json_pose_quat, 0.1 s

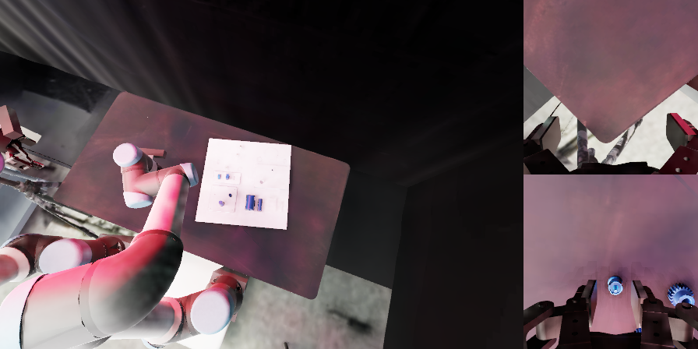R 352 140 41, 0 0 -100, 21 -98 0, 29. L 271 440 298, 0 0 -100, -67 -75 0, 85. Camera 216 -334 976, 29 9 -95, 30 -96 0
{"right": {"position": [0.352, 0.140, 0.041], "rotation": [0.002, -0.995, -0.104, -0.001], "gripper": 0.029}, "left": {"position": [0.271, 0.440, 0.298], "rotation": [0.001, -0.934, 0.357, 0.000], "gripper": 0.085}}

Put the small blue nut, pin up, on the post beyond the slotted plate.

{"right": {"position": [0.350, 0.139, 0.025], "rotation": [0.002, -0.994, -0.105, 0.000]}}
